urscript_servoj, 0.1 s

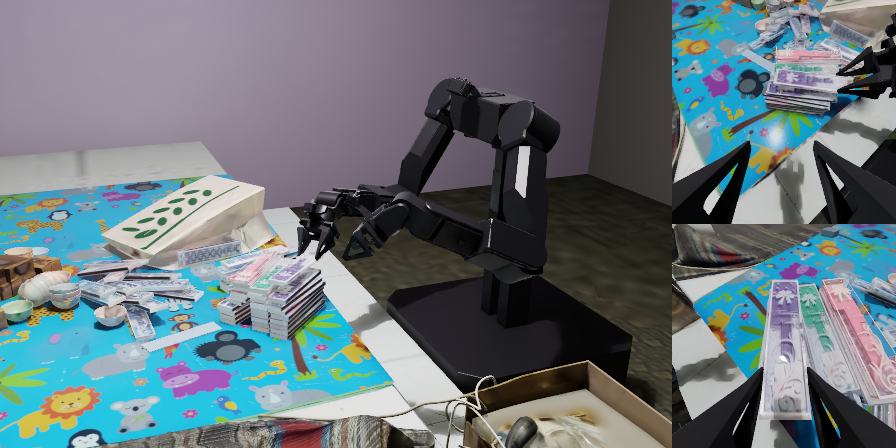R joints -34 -3 25 -74 -17 18 55, 560 60 145, 55 55 -62, 70 -72 -1, 48. L joints 31 -36 -9 90 53 -26 -73, 522 276 234, 57 -43 -70, -60 -80 0, 72. Camera 1076 1686 853, -32 -88 -34, -94 34 0
servoj([-0.5873, -0.0552, 0.4308, -1.2873, -0.3044, 0.3119, 0.9650]) # right
rq_move(132) # right
servoj([0.5417, -0.6223, -0.1527, 1.5661, 0.9245, -0.4520, -1.2772]) # left
rq_move(72) # left

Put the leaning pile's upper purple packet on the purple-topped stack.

servoj([-0.6322, -0.0570, 0.4860, -1.2526, -0.3251, 0.2971, 0.9283]) # right
rq_move(166) # right
